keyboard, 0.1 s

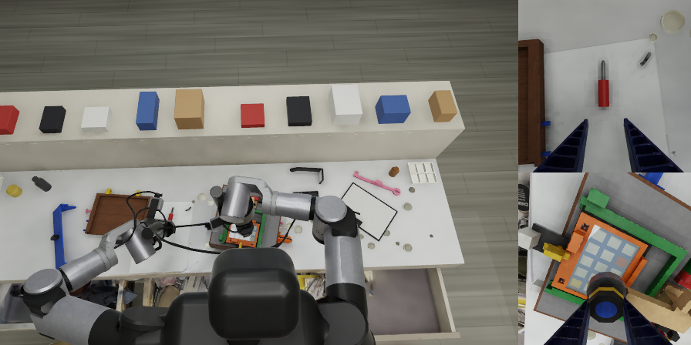R -42 1210 361, -1 100 0, -30 0 95, 33. L -339 1281 386, 6 87 49, 99 0 -12, 39. Camera 1341, 1 91 42, 100 -1 0

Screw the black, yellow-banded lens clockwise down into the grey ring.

R> f1 e11 x4
